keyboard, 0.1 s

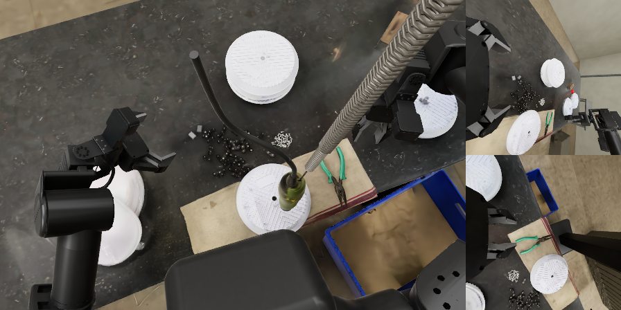R 309 844 288, -12 92 -37, -99 -9 9, 45. L -155 816 279, 63 60 50, 60 3 -80, 107. Camera 953, 0 96 27, 100 0 0

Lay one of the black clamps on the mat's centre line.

R> x1 L> d20 f11 s6 k1 e3 j2
